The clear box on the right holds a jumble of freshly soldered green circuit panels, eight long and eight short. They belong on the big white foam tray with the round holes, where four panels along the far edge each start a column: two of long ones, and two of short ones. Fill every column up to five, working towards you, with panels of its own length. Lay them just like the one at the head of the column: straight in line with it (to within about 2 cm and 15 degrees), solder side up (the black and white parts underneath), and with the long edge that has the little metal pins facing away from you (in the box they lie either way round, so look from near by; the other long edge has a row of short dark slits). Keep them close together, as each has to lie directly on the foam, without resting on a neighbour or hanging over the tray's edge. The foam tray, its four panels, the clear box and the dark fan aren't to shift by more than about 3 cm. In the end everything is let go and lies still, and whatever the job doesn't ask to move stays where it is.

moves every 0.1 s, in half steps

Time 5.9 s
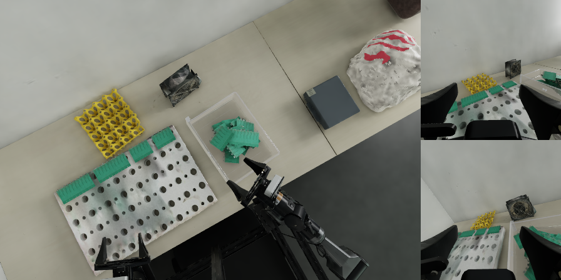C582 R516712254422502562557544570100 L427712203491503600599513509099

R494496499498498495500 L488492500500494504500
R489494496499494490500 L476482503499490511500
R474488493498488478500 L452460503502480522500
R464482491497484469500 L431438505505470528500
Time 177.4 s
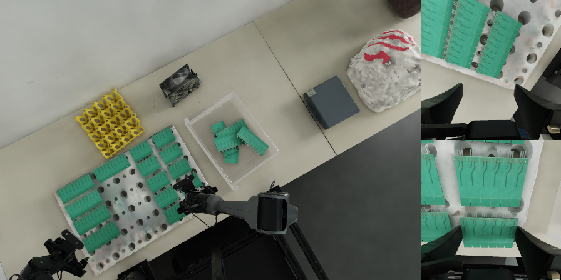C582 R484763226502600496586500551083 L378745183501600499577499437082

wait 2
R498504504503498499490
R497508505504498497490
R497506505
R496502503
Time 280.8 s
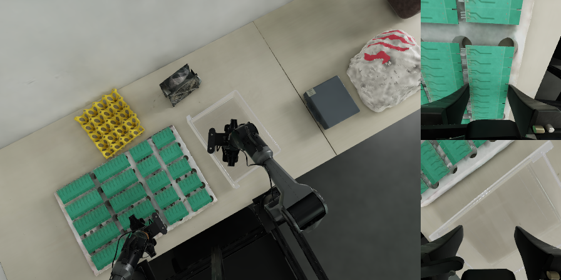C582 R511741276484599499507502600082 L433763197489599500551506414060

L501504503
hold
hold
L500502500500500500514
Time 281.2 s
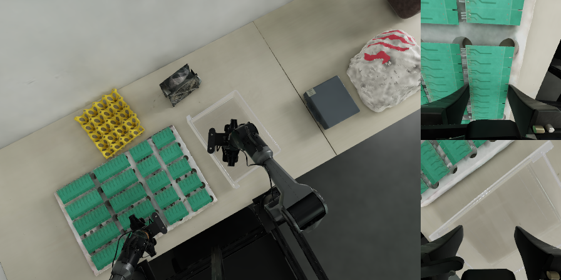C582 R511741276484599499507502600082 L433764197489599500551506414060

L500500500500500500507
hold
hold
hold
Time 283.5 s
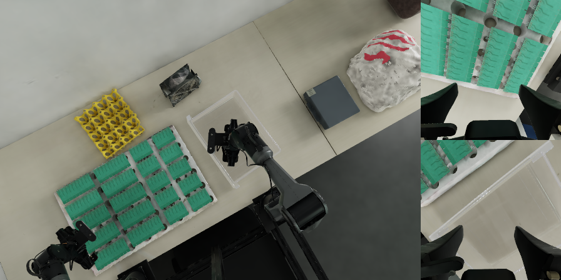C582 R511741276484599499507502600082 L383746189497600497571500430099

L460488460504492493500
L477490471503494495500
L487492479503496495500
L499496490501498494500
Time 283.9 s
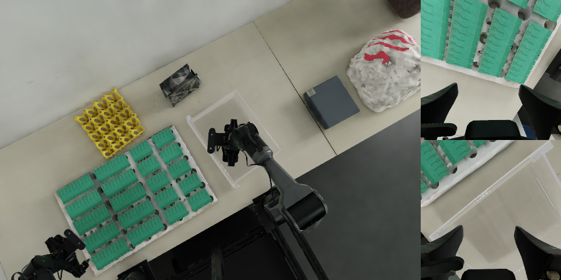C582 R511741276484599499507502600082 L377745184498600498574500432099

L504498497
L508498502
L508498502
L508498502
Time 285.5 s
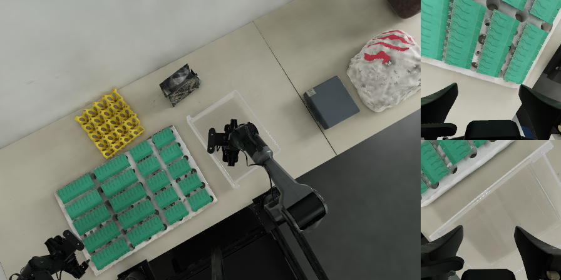C582 R511741276484599499507502600082 L378745183500600498574498433099

hold
hold
hold
hold
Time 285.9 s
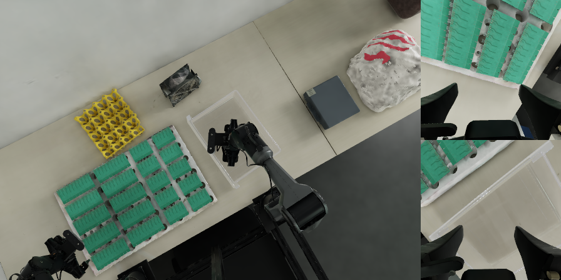C582 R511741276484599499507502600082 L378745183500600498574498433099

done
